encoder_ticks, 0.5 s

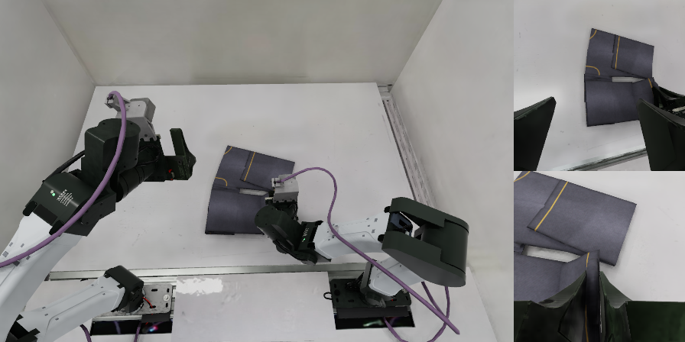R joints 65 88 28 24 58 30, 253 -80 80, 94 3 -33, 4 -100 3, 12. L joints -35 54 68 -45 -13 -25, 249 168 309, 82 -27 -51, -16 -96 25, 86. Camera -107 2 856, 50 -3 -87, -3 -100 1
2791,3050,2369,2316,2706,2392,12,1653,2660,2824,1537,1905,1766,86

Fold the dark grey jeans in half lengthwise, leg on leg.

2812,2944,2633,1992,2721,2447,0,1653,2660,2824,1537,1905,1765,86
